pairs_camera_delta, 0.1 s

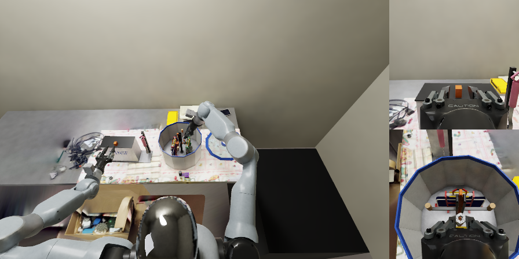R -66 48 1208, -44 52 73, 13 -77 63, 21. L -519 110 1118, 5 -63 78, 100 2 -4, 39. Camera 1164, -2 -64 -77

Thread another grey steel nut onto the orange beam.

R: position x=-2 y=+3 z=+4 rotation rx=-0.1 ry=+0.1 rz=+0.0 grip=-21 | L: position x=+0 y=+0 z=+0 rotation rx=+0.0 ry=-0.1 rz=+0.0 grip=+1
